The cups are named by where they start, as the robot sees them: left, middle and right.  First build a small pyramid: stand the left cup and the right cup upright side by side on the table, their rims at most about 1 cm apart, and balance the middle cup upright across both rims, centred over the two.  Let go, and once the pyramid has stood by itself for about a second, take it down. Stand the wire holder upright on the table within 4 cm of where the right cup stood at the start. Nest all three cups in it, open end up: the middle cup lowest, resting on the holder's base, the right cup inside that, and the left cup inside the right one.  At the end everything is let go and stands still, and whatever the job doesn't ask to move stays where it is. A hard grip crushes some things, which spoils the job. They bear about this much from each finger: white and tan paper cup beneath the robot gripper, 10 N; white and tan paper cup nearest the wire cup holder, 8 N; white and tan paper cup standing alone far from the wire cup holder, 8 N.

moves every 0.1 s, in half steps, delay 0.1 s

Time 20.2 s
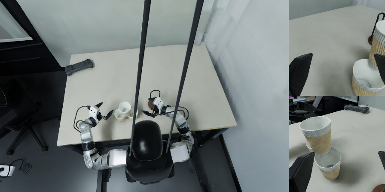C560 R502719361414522546548503588082e556731311 L442725361556521580582499443081e430726284

R636550529499574492500
R610562535495570490500
R587570539491564487500
R555566535491548489500
R540564529489536491500
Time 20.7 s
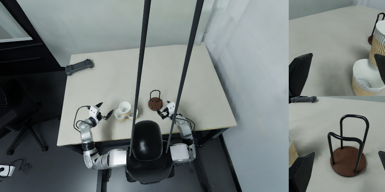C560 R525731366448529580584502553082e557736295 L442725361556521580582499443081e430726284

R516544523492520495500
R502530522496508498500
R495514514
R498508506
R498506500
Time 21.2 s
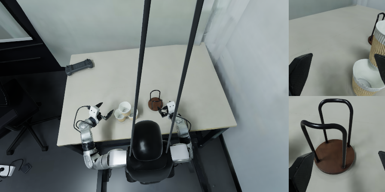C560 R528738370459534585590502543082e554738295 L442725361556521580582499443081e430726284

R498504500
R498504500
R498504498
hold
hold
